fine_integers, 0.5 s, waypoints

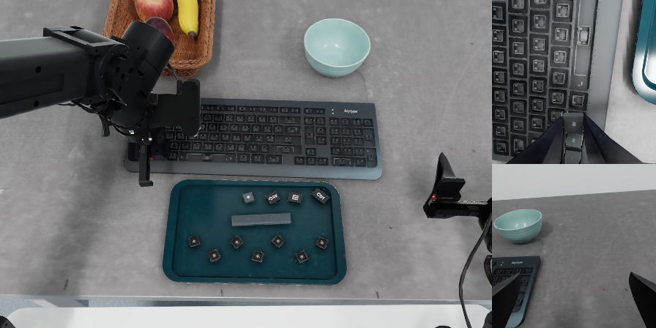R 239 -304 127, 97 0 -24, -2 -100 -7, 88. L 320 138 45, 18 -13 -98, -98 -4 -18, 14. Camera -33 5 623, 48 0 -87, -1 -100 0
23931,-30386,12747,-24420,832,-19088,8780,32012,13750,4499,-22106,21547,-3417,1426

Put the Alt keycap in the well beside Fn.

23931,-30389,12746,-24420,834,-19089,8780,32354,14316,3669,-21178,22186,-4586,736
